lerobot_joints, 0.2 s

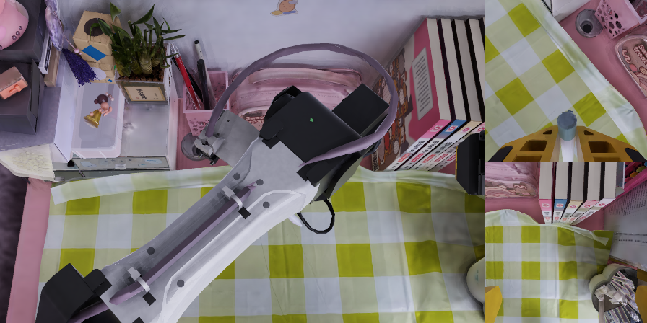R joints -12 78 97 -84 -7 -11, 274 -270 305, 44 3 -90, 1 -100 -3, 94. L joints -47 111 107 -86 -25 -103, 301 13 189, 31 29 -90, 82 -57 10, 10. Camera 61 31 813, 39 -1 -92, -2 -100 0
{"right_j1.pos": -12.4, "right_j2.pos": 77.7, "right_j3.pos": 97.0, "right_j4.pos": -84.4, "right_j5.pos": -6.5, "right_j6.pos": -10.6, "right_grip.pos": 100, "left_j1.pos": -47.1, "left_j2.pos": 111.0, "left_j3.pos": 107.1, "left_j4.pos": -86.1, "left_j5.pos": -25.1, "left_j6.pos": -102.8, "left_grip.pos": 10}

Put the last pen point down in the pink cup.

{"right_j1.pos": -12.4, "right_j2.pos": 77.7, "right_j3.pos": 97.0, "right_j4.pos": -84.4, "right_j5.pos": -6.5, "right_j6.pos": -10.6, "right_grip.pos": 100, "left_j1.pos": -45.9, "left_j2.pos": 116.4, "left_j3.pos": 112.9, "left_j4.pos": -88.1, "left_j5.pos": -36.9, "left_j6.pos": -99.6, "left_grip.pos": 0}
